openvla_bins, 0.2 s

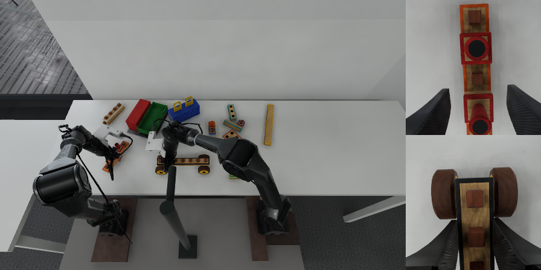R -147 109 906, -21 56 81, 1 -82 57, 31. L -397 80 914, 10 34 94, 92 32 -22, 51. Camera 889, 0 -54 -84

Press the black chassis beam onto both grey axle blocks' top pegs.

127 128 128 127 129 128 0 128 128 128 128 128 128 143
